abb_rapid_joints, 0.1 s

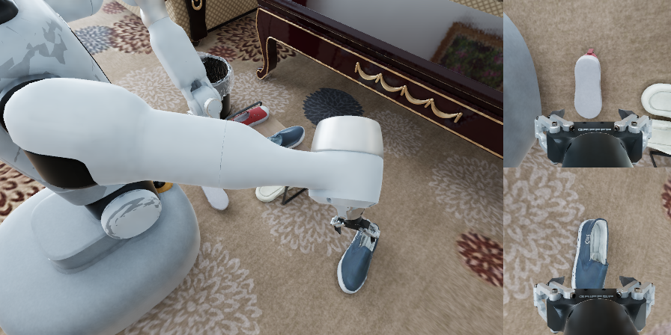R joints 26 47 -113 66 105 -30 14, 488 -530 143, 14 -35 -93, 29 -88 37, 100. L joints -26 -73 108 -91 108 -28 -13, 299 -11 141, -17 -23 -96, 99 -5 -16, 100. Camera 11 -527 1003, 39 42 -82, 74 -68 1
T_ROB_R: MoveAbsJ [26.0,46.8,-113.1,65.5,105.1,-30.4,14.5], vmax, fine, tool0;
T_ROB_R: g_MoveTo 100.2;
T_ROB_L: MoveAbsJ [-26.5,-73.1,108.4,-91.4,107.6,-28.0,-13.3], vmax, fine, tool0;
T_ROB_L: g_MoveTo 99.7;

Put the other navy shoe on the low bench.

T_ROB_R: MoveAbsJ [24.7,47.5,-113.0,64.2,105.7,-29.6,14.7], vmax, fine, tool0;
T_ROB_R: g_MoveTo 101.0;
T_ROB_L: MoveAbsJ [-25.8,-73.6,108.5,-90.7,107.8,-27.7,-13.1], vmax, fine, tool0;
T_ROB_L: g_MoveTo 101.0;
